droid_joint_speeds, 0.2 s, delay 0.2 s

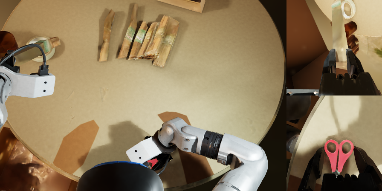R joints -52 -48 74 -14 10 22 58, 187 -55 22, -22 35 -91, 86 51 -1, 56. L joints -49 78 -18 -10 30 18 -73, 366 283 262, 78 16 -60, -62 17 -76, 17. Camera -3 3 851, 43 -5 -90, -2 -100 5

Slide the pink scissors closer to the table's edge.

[0.02, 0.03, 0.03, 0.00, -0.02, 0.02, -0.04, 0.82, 0.00, 0.00, 0.00, 0.00, 0.00, 0.00, 0.00, 1.00]
